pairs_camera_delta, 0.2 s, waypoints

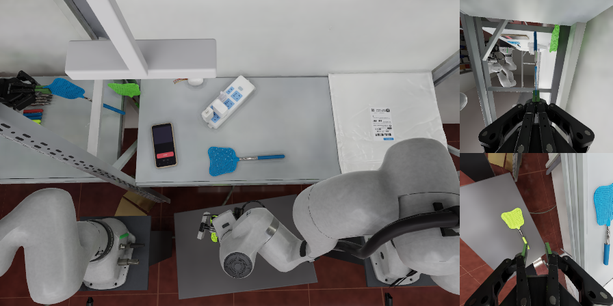R 17 233 1077, -1 -9 100, 23 -97 -9, 45. L -565 -194 960, 100 -4 9, -6 -94 32, 3. Camera 1364, 0 -25 -97

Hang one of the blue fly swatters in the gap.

R: position x=+46 y=+39 z=+81 rotation rx=-2.8 ry=+0.1 rz=-8.9 grip=+1 | L: position x=+44 y=-7 z=+22 rotation rx=+4.5 ry=-7.3 rz=+5.0 grip=-3
